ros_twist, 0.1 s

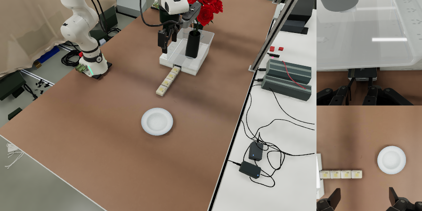R 586 -579 426, 3 -1 -100, 0 -100 1, 88. L 492 55 23, 2 -64 -77, -100 -2 -1, 27. Camera 855 -1141 872, -30 50 -81, 87 49 -2

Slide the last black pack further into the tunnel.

right_twist: {linear: {x: 0.000, y: 0.000, z: 0.000}, angular: {x: 0.00, y: 0.00, z: 0.00}}
right_gripper: {position: 0.088}
left_twist: {linear: {x: -0.001, y: -0.017, z: 0.000}, angular: {x: 0.00, y: 0.00, z: 0.00}}
left_gripper: {position: 0.028}
